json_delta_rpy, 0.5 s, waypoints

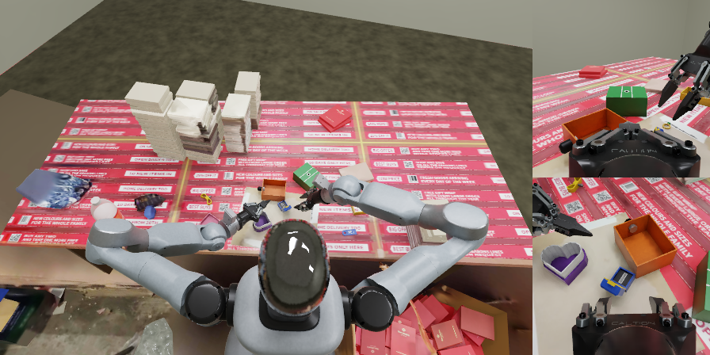R 475 -65 80, 28 50 -82, 87 -49 0, 55. L 467 61 103, 68 -69 -26, -71 -70 0, 0. Camera -154 36 1192, 56 3 -83, 3 -100 -2

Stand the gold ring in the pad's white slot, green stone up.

{"right": {"position": {"x": -21.5, "y": 40.8, "z": -8.6}, "rotation": {"roll": -3.8, "pitch": 2.3, "yaw": -30.8}, "grip": 0.56}, "left": {"position": {"x": 0.0, "y": -0.1, "z": 0.1}, "rotation": {"roll": 0.0, "pitch": 0.0, "yaw": 0.1}}}
